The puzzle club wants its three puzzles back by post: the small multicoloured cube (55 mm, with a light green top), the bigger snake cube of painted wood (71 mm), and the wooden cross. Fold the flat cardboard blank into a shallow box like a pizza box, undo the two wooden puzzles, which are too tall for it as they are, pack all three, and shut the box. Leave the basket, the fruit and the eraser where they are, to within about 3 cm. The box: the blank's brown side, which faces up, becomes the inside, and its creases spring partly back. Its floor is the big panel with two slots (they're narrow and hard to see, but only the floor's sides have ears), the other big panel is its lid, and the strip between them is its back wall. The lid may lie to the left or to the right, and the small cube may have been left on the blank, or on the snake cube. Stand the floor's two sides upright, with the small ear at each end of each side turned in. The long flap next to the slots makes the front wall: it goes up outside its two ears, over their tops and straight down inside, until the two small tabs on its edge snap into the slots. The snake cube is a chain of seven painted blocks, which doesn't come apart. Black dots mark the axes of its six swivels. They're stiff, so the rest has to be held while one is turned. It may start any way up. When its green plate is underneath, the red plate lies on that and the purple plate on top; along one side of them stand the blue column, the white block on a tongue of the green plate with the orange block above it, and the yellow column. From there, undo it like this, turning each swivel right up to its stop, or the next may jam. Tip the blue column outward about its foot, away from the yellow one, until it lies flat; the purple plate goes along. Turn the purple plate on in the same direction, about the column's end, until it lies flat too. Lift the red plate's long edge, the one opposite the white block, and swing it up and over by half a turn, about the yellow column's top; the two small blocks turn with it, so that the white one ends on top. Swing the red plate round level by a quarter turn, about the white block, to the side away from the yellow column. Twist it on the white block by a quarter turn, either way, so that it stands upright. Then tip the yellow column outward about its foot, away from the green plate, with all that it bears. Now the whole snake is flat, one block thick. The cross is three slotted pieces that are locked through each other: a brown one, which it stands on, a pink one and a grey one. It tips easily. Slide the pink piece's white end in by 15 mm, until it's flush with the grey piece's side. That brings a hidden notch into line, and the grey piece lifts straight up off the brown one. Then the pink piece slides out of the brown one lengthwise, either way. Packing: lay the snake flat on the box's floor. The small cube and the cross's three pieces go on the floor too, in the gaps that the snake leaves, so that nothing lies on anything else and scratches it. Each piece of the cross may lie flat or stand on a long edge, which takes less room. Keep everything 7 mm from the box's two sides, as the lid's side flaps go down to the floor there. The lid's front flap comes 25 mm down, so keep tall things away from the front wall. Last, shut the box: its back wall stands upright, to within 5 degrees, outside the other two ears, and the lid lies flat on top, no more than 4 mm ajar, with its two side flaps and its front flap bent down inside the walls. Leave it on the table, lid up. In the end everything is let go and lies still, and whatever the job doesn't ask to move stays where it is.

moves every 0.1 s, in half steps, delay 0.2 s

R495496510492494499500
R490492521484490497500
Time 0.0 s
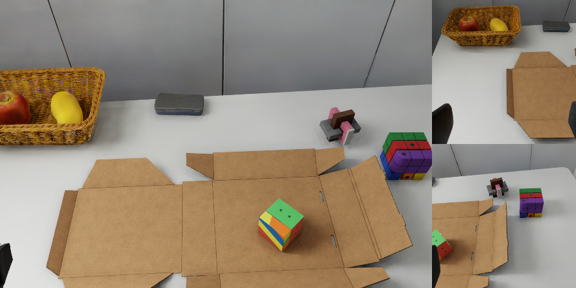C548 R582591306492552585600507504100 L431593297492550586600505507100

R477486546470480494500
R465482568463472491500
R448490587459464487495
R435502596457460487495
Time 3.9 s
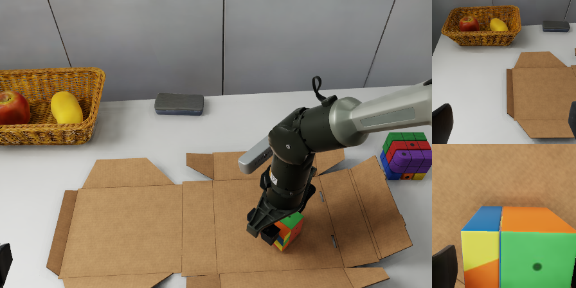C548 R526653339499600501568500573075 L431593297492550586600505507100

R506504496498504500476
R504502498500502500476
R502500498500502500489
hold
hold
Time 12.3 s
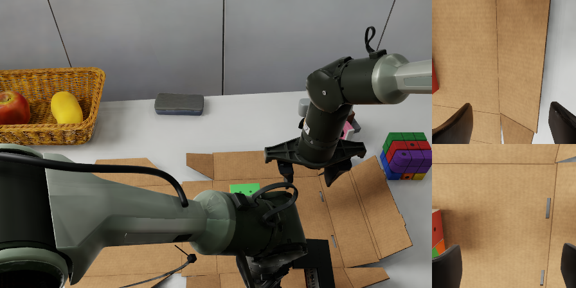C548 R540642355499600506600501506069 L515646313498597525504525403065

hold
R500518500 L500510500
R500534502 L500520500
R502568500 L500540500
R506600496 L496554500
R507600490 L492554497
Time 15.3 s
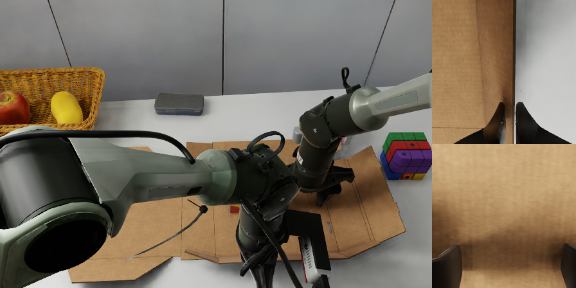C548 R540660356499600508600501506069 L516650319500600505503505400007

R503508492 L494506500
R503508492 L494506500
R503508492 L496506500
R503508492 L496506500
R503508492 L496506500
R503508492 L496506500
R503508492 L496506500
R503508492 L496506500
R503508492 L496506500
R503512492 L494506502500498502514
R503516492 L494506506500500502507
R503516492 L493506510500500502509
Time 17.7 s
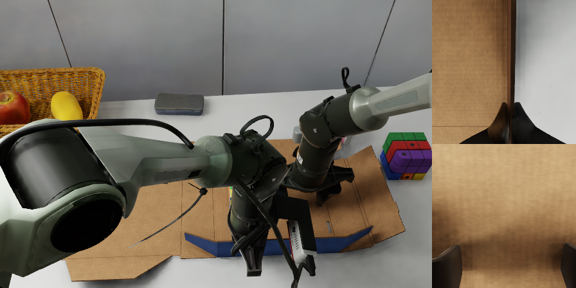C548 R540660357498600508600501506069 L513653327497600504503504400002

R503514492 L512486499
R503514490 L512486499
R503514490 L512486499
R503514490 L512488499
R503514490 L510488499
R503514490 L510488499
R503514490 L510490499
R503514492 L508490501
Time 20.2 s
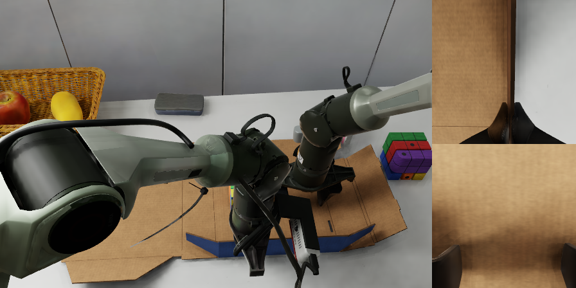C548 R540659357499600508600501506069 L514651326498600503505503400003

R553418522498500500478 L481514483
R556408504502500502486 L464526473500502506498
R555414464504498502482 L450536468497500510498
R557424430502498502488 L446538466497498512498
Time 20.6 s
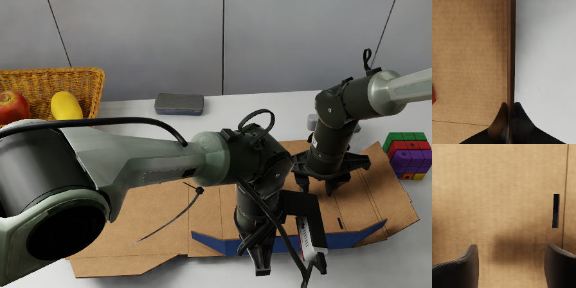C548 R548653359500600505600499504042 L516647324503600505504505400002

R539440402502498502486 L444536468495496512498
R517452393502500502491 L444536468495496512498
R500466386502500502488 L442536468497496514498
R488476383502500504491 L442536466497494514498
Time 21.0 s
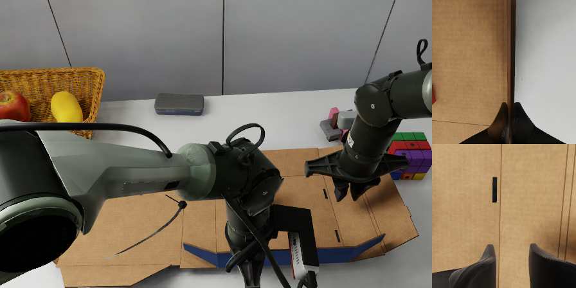C548 R557642344501600505600499505020 L512647318504600506501506400003

R492486385504500504492 L452536477497494514498
R498492388506500504495 L459534491497496512498
R500494412506502504492 L464534499497496512498
R502494436506500502500 L464534501497496512498
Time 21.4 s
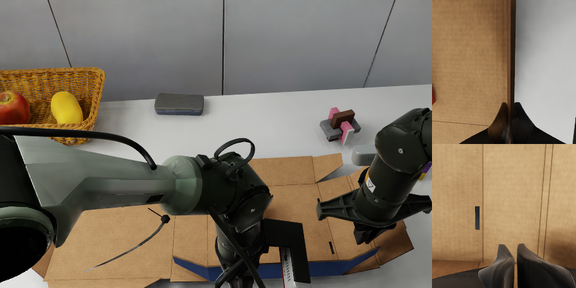C548 R557641322501600503600499505004 L509647313504600505502505400003

R500492472506500502500 L466534502497496514498
R497490492506500502500 L466532504497496514498
R494488504506498504500 L470528502497496512498
R491486507506498504500 L476524500497498510498
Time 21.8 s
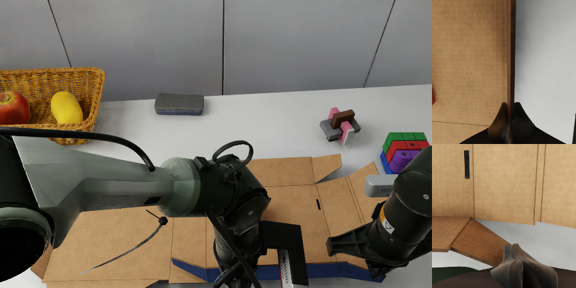C548 R559642314501600503600498504000 L508648313503600505502505400003

R493488508506498504500 L482518501498498506498
R493488508506498504500 L492510503
R494490506 L498502502
R496494504
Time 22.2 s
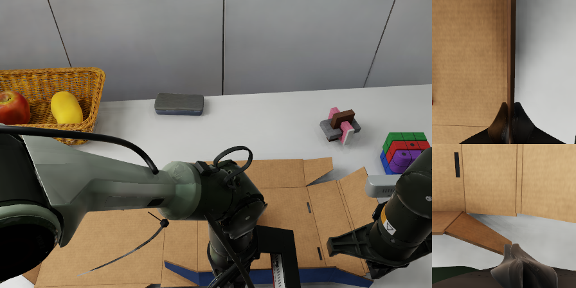C548 R558641314500600505600500504000 L505651313499600504503504400003

R498496502
hold
hold
hold
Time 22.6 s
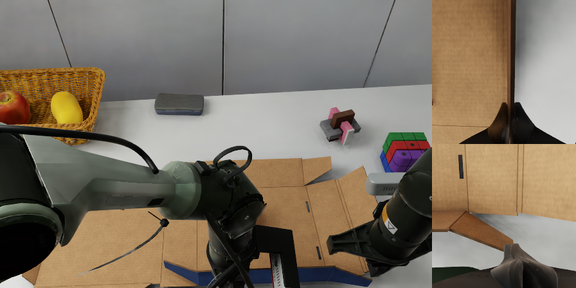C548 R558641314499600506600500504000 L505651313499600504503504400003

hold
R499500492496500500500 L500504500
R499498482494500500500 L500510500
R501498464488502499500 L500510500
R502496448484504499500 L500508500
R504502438480504497500 L500504500
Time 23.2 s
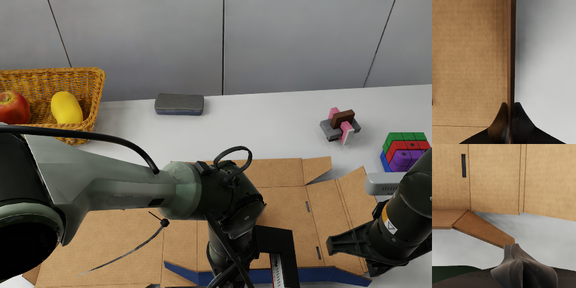C548 R557640314499600506600501506000 L505651313499600504503504400002

R506506436480504497500
R505526456484504497500
R502542474490504497500
R499556486492504497500
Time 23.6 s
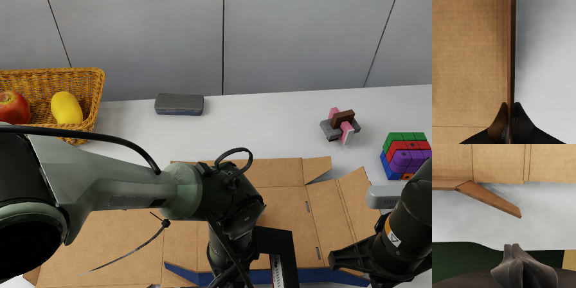C548 R557641305499600498600501506000 L505652313499600504503504400002

R497562492496504500500
R501544512500504500500
R504524530504504500500
R509510545506504500500
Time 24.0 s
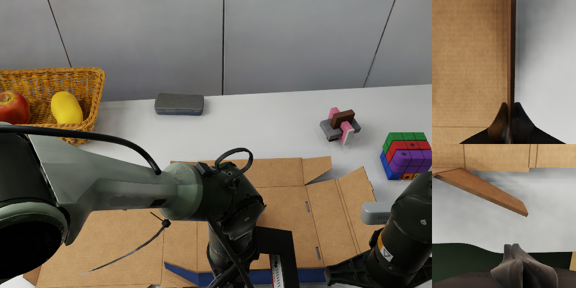C548 R556649305499600496600501506000 L505652313499600504503504400002

R510506553508502499500
R502504554508500499500
R492504556510500499500
R486504555510500499500
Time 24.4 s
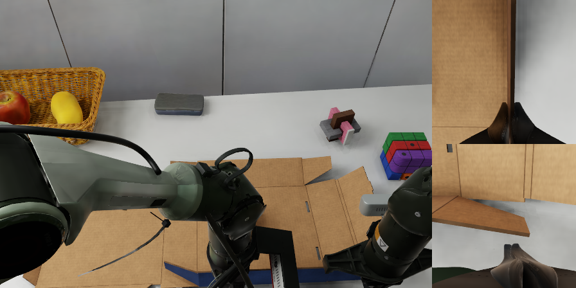C548 R558649312499600501600501504000 L505652313499600504503504400002

R484504555510502499500
R468504556506504500500
R454504555
R473470544500504500514
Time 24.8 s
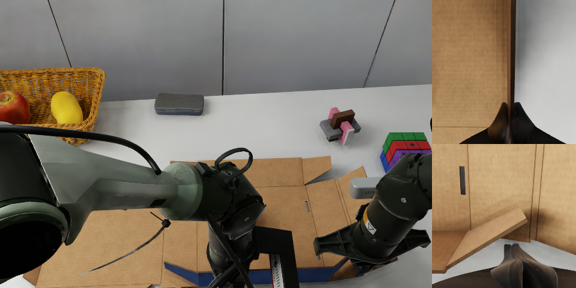C548 R555649320499600506600500506000 L505652313499600504503504400002

R502436530498504498513
R530430524496504498525
R544438529496504498518
R561466544496504498529
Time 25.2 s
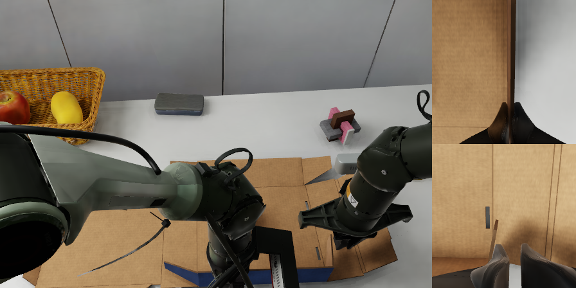C548 R552642329499600509600501506021 L505652313499600504503504400002

R572488557496502500522
R562512556496502500519
R547532547496500500510
R524552536
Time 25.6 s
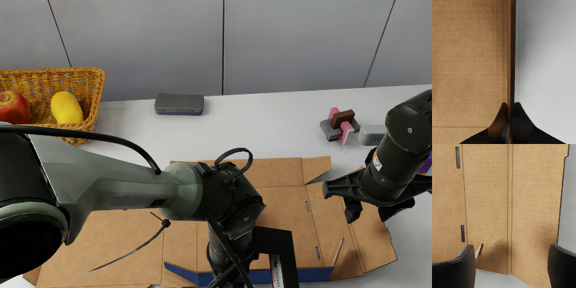C548 R562638338499600509600500505055 L505652313499600504503504400002

R508562533
R480546529
R460524523
R444508520
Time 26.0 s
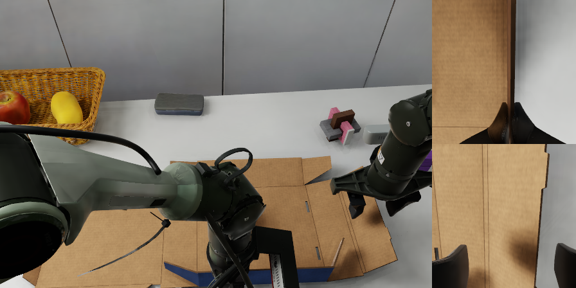C548 R565646342500600506600499506059 L505652313499600504503504400002

R439504516
R435506512
R433508511
R433510509
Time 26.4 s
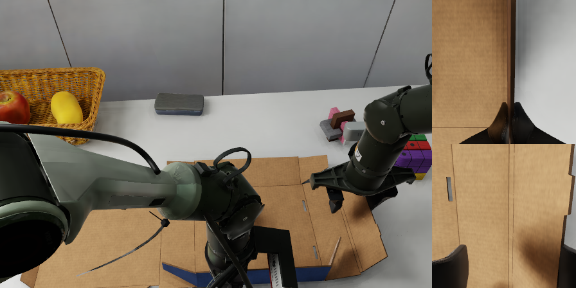C548 R555646346499600508600501506060 L504652313499600504504504400002

R433510507
R466488526
R497468544
R522450556
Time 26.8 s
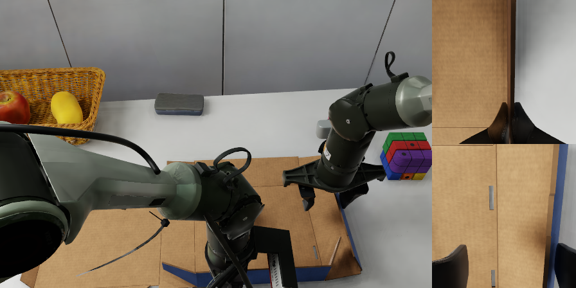C548 R545646348500600507600500505060 L504652313499600504504504400002

R536446553
R537464551494504502500
R528480554494502506500
R522510562495502512500
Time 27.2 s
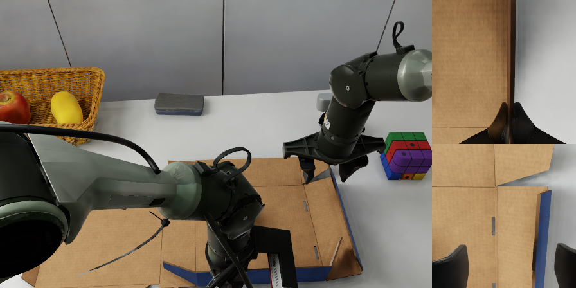C548 R548638357499600509600500505060 L505652314499600504503504400002

R518534565493500514500
R514540555495502512500
R509534547497502510500
R504522528498502506500
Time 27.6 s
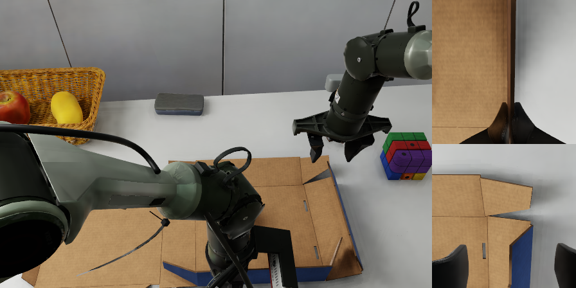C548 R552640369494600507600506505060 L505652314499600504503504400002

R501512516
R500508506
R500506502
R500506502
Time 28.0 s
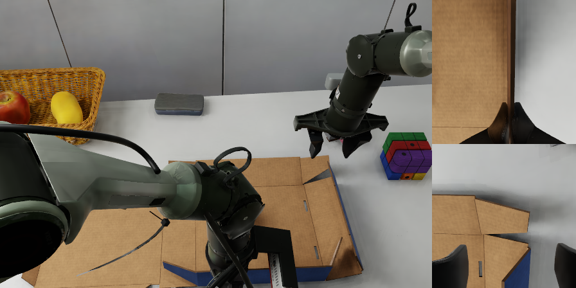C548 R552641372492599507600508506060 L505652314499600504503504400002

R502506502
R502504500
hold
hold
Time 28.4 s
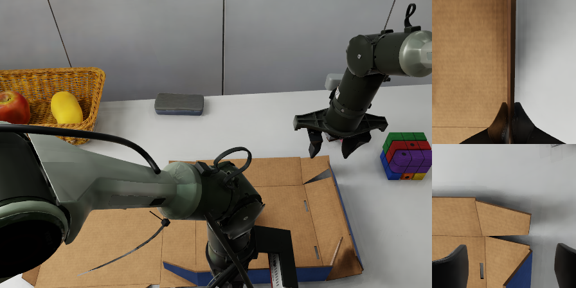C548 R552642372491599506600509505060 L505652314499600504503504400002

hold
R498508500
R498516502
R496530504
R493540508
R494548506
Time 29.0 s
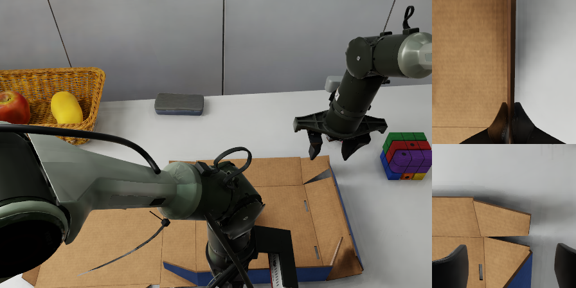C548 R553644372491599505600509504060 L505652314499600504503504400002

R494550504
R494542500
R494534498
R482518493
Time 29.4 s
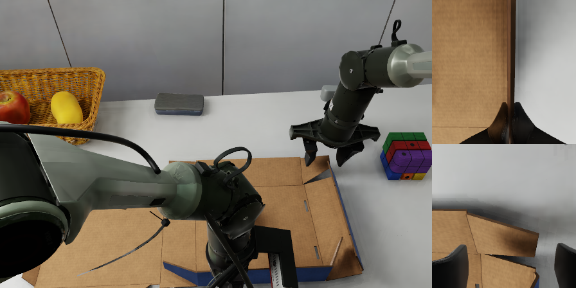C548 R552651374491599506600509504060 L505652314499600504503504400002

R470504492
R461482483
R457464477
R459460479
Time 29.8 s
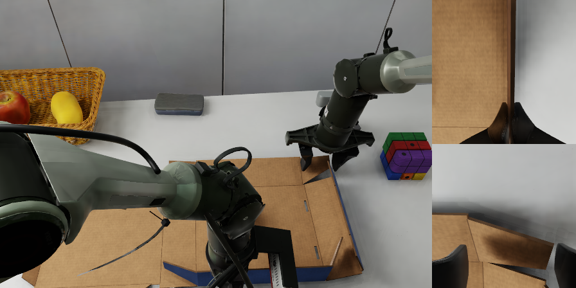C548 R550654373491599506599509505060 L505652314499600504503504400002

R455462481
R453468483
R453470485
R474482494498500498480
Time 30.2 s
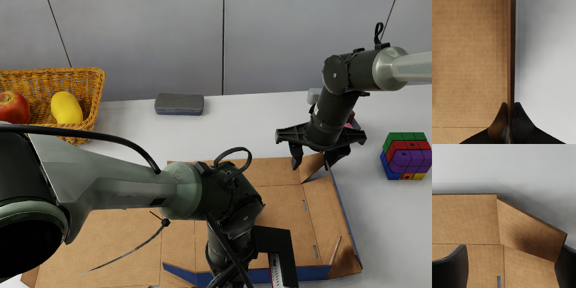C548 R543649370491599505600509504060 L505652314499600504505504400003

R494494504496500494480
R510506507493500491471
R518516507491500487479
R522520508489500487470
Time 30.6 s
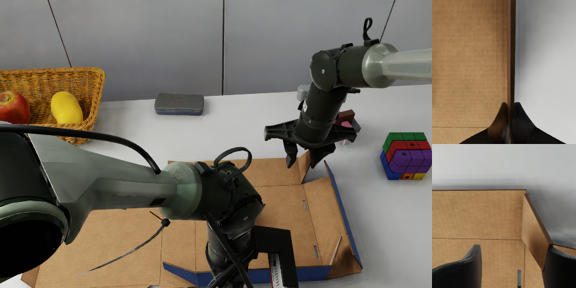C548 R540647371491600504600508504035 L505652314499600504504504400003

R524520508489500485479
R518514503493500489494
R506512498496502494500
R510512497506502494500
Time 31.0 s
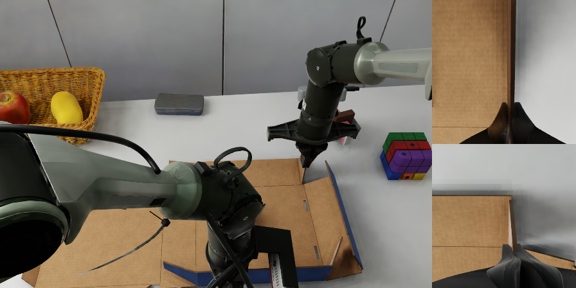C548 R543650372497600499600503505003 L505652314499600504504504400002

R512512497517504491500
R513508491533504492498
R513506487544504495498
R507506484542500501498
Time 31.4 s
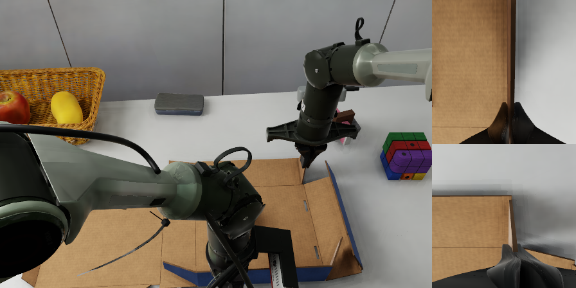C548 R543649372499600506600500504003 L505652314499600504504504400002

R505506484534498504498
R509508491518498501524
R510508497506500500524
R512492501496500498518
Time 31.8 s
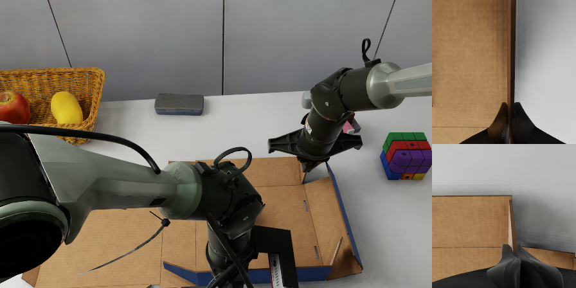C548 R543649369498597526600501504010 L505652314499600504503504400002

R512478505492500497505
R509460509482502497511
R505446510476504498509
R503460516478510500525
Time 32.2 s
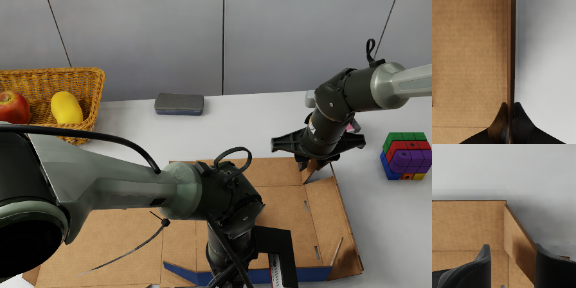C548 R544646371499597523600500504033 L505652314499600504503504400003

R501482520480514501521
R500506530482520501519
R499520538482524501510
R500524534484524501500
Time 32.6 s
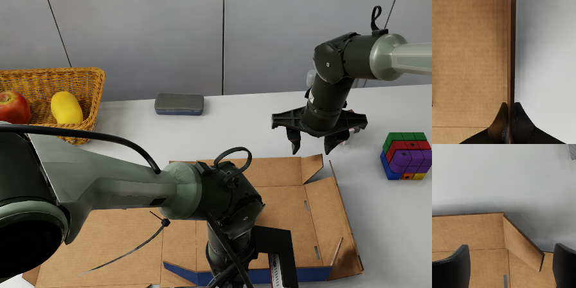C548 R544641375499599513600501498060 L505652314499600504503504400003

R502526528486522499500
R501516514490516499500
R502508502494508500500
hold
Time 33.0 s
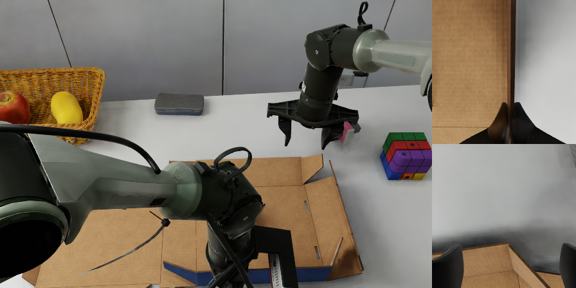C548 R544646382500600505599501486067 L505652314499600504503504400003

R502498496
R502498496
R502498496
hold
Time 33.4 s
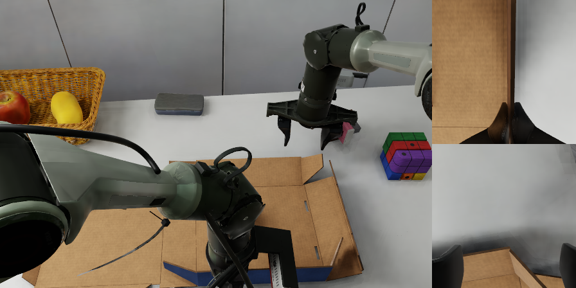C548 R544646382500600505599501485067 L505652314499600504503504400003

hold
hold
hold
hold
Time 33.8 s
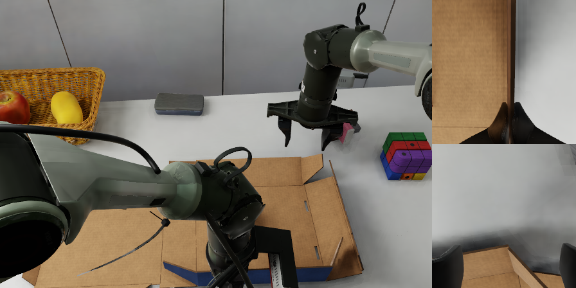C548 R544646382500600504599501484067 L505652314499600504503504400003

R494506504500500500492
R487514509500500500492
R479532513500500500486
R475550512500500500490
R479568507500500500490
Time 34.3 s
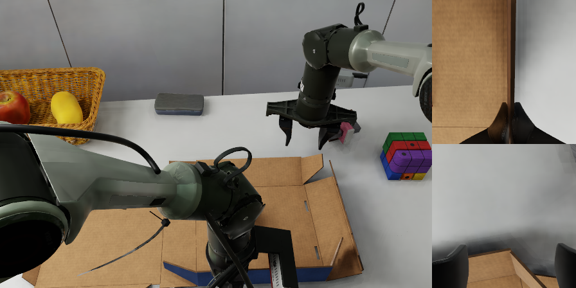C548 R544647383500600504599501484057 L505652314499600504503504400003

R484576505500498500493
R488552495502514500500
R491524483502530500500
R494498476502528500500
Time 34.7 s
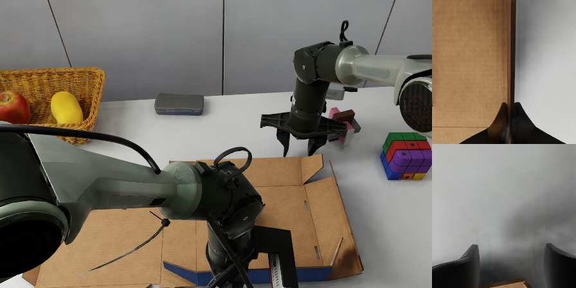C548 R542657383500600502598500482044 L505652314499600504503504400003

R494482476502516500500
R494476472504498500500
R494476466504486500500
R508484468504482502526
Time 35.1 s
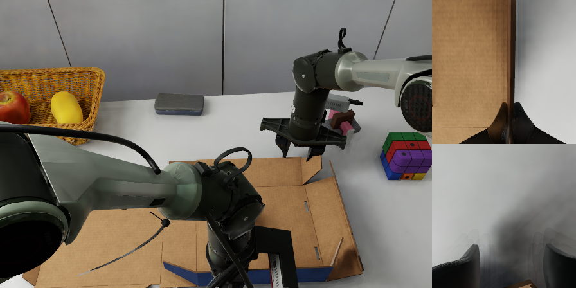C548 R542657379500600502595500468043 L505652314499600504503504400003

R522492473504482504526
R534498474504484506538
R540502473501486508526
R529504464503490518514
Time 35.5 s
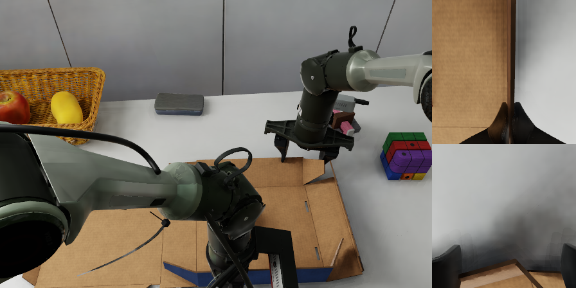C548 R544654376498600505597503474082 L505652313499600504503504400002

R513506457506494530500
R505504452505490536500
R504502448506484534500
R499506456504492526500
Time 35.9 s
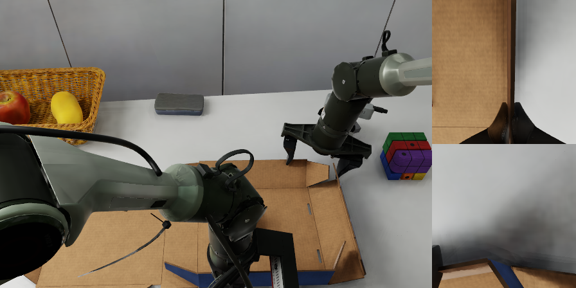C548 R548653372485599509596516476096 L505652313499600504501504400002

R495510464503504520500
R496512476499506510500
R497510480
R499508482
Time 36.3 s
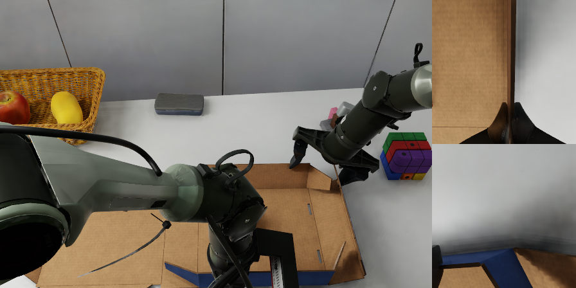C548 R548653368470594513591533475096 L505652313499600504501504400003

R499508482498494498500
R499508482498494498500
R499508482498494498500
R499508484498494498500
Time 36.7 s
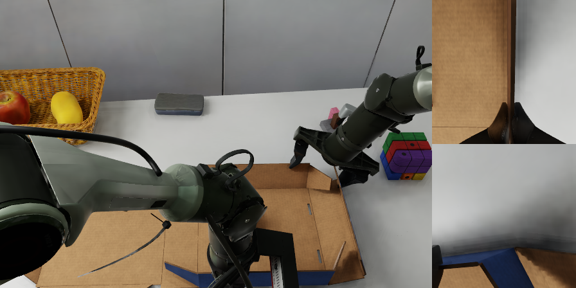C548 R548653368469594514590534473096 L505652313499600504501504400002

R499508486496494498500
R499508488496496500500
R499506492
R501506492
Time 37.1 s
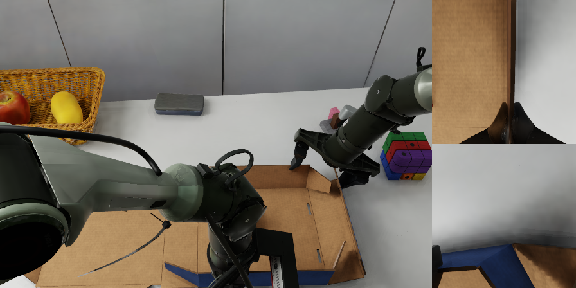C548 R548653367469594514591534475096 L505652313499600504502504400002

R500504496
R500504498
hold
hold
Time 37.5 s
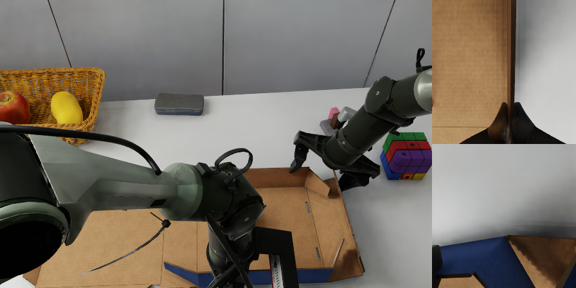C548 R548653366469594512591533476096 L505652313499600504503504400002

hold
hold
hold
hold
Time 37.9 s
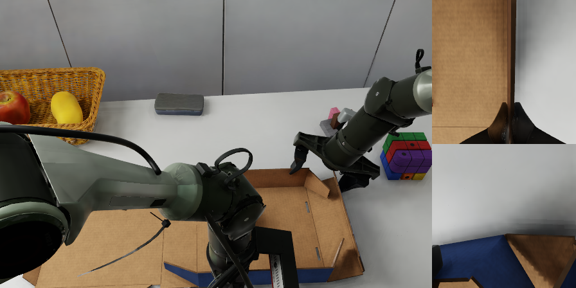C548 R548654365469594512591533476096 L505652313499600504503504400002

R500498504
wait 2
R494492502499504488493
R486488499494508476493
R474484496492508471500
R468484494492506471500
R465486492492504477500
R463488489493506481500
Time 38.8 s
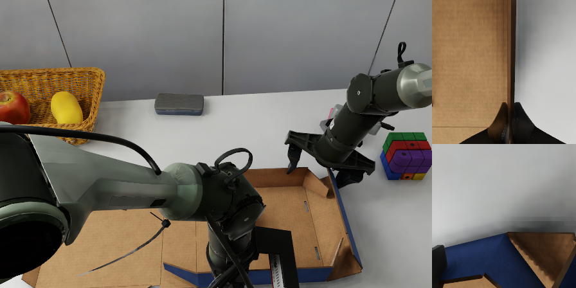C548 R545652366483598509594519472090 L505652313499600504504504400002

R463490489493506483500
R461490489495508484500
R457492489495510488500
R453492487495510492500
